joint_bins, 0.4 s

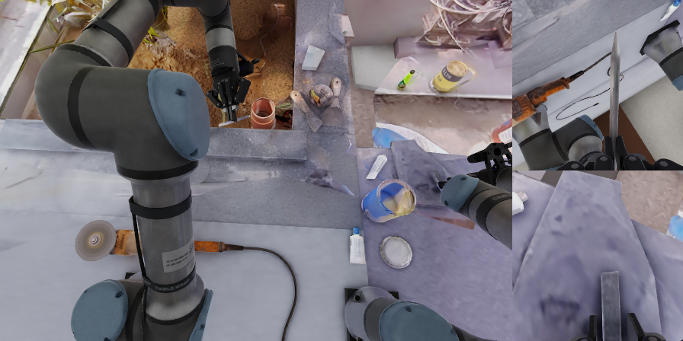R joints -114 -97 -137 -22 105 -48, 376 -542 53, 31 14 -94, 42 -91 0, 30. L joints -92 -134 -58 -148 77 27, 462 93 219, -92 -20 -33, 1 -87 50, 6. Camera 101 -3 780, 36 4 -93, 7 -100 -2

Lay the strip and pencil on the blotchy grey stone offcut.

124 138 133 112 129 124 86 128 128 128 128 128 128 0
